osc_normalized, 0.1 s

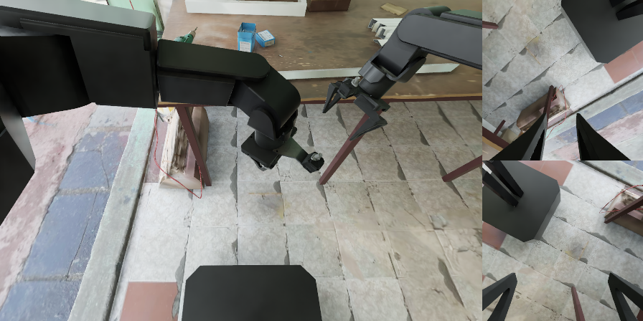R 568 -216 142, -22 42 -88, 89 46 -1, 99. L 458 -24 143, 0 0 -100, -79 61 0, 31. Base. Camera 217 25 560, 51 1 -86, 0 -100 -2

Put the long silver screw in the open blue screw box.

[0.000, 0.000, 0.000, 0.000, 0.000, 0.000, -0.98, 0.000, 0.000, 0.000, 0.000, 0.000, 0.000, 0.36, 0.032, -0.007, 0.000]
